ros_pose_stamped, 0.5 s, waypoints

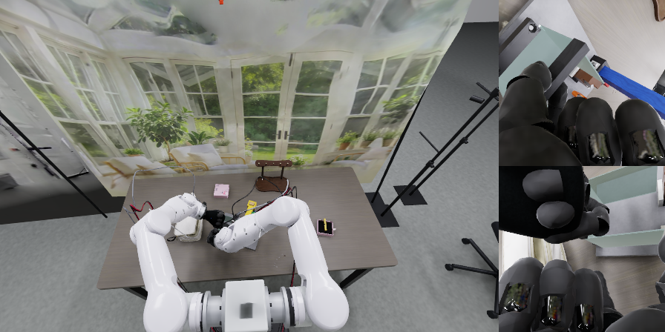R 396 120 141, 68 -35 -64, 0 -88 48, 72, tips -46 -107 209, -32 -196 207, -10 -118 108, 4 -116 106, 15 -113 97. L 472 136 111, 25 -7 -97, -33 -94 -1, 8, tips -5 148 194, 0 150 178, -8 128 111, 4 125 96, 20 119 86. Camera -103 -8 1268, 65 -3 -76, -5 -100 -1
right_pose: {position: {x: 0.3961, y: 0.1204, z: 0.1414}, orientation: {x: 0.901, y: 0.093, z: 0.356, w: 0.231}}
right_gripper: {position: 0.0724}
right_thumb: {thumb_x: -0.0457, thumb_y: -0.1067, thumb_z: 0.2093}
right_index: {index_x: -0.0316, index_y: -0.1962, index_z: 0.2066}
right_middle: {middle_x: -0.0098, middle_y: -0.1176, middle_z: 0.1080}
right_ring: {ring_x: 0.0042, ring_y: -0.1156, ring_z: 0.1064}
right_little: {little_x: 0.0152, little_y: -0.1127, little_z: 0.0966}
left_pose: {position: {x: 0.4724, y: 0.1365, z: 0.1112}, orientation: {x: 0.977, y: -0.167, z: 0.130, w: 0.015}}
left_gripper: {position: 0.0077}
left_thumb: {thumb_x: -0.0048, thumb_y: 0.1480, thumb_z: 0.1937}
left_index: {index_x: 0.0002, index_y: 0.1504, index_z: 0.1777}
left_middle: {middle_x: -0.0079, middle_y: 0.1284, middle_z: 0.1113}
left_ring: {ring_x: 0.0043, ring_y: 0.1249, ring_z: 0.0963}
left_little: {little_x: 0.0203, little_y: 0.1187, little_z: 0.0862}

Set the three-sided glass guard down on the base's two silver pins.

right_pose: {position: {x: 0.3961, y: 0.1203, z: 0.1415}, orientation: {x: 0.901, y: 0.094, z: 0.357, w: 0.231}}
right_gripper: {position: 0.0750}
right_thumb: {thumb_x: -0.0452, thumb_y: -0.1070, thumb_z: 0.2093}
right_index: {index_x: -0.0312, index_y: -0.1957, index_z: 0.2066}
right_middle: {middle_x: -0.0097, middle_y: -0.1176, middle_z: 0.1081}
right_ring: {ring_x: 0.0042, ring_y: -0.1155, ring_z: 0.1065}
right_little: {little_x: 0.0151, little_y: -0.1128, little_z: 0.0964}
left_pose: {position: {x: 0.4725, y: 0.1352, z: 0.1019}, orientation: {x: 0.977, y: -0.167, z: 0.131, w: 0.016}}
left_gripper: {position: 0.0000}
left_thumb: {thumb_x: -0.0052, thumb_y: 0.1483, thumb_z: 0.1936}
left_index: {index_x: 0.0001, index_y: 0.1505, index_z: 0.1777}
left_middle: {middle_x: -0.0080, middle_y: 0.1285, middle_z: 0.1111}
